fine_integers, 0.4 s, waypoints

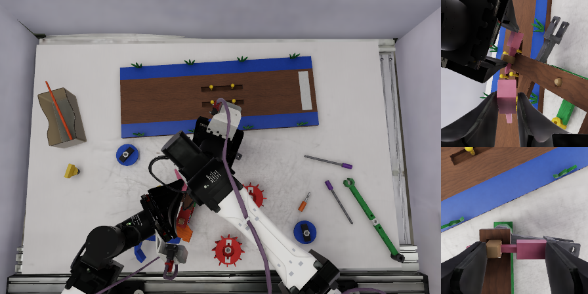R 422 -8 142, 66 -25 -71, -34 -94 1, 51. L 299 79 193, 49 -86 -17, -57 -16 -81, 14. Camera 310 -6 841, 13 -1 -99, 0 -100 1
42222,-787,14207,27423,-4787,11266,5085,29868,7877,19346,12607,-19953,19857,1357

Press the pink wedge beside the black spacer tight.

42221,-835,14295,27424,-4897,11354,7058,29927,7899,19317,12563,-19943,19942,0
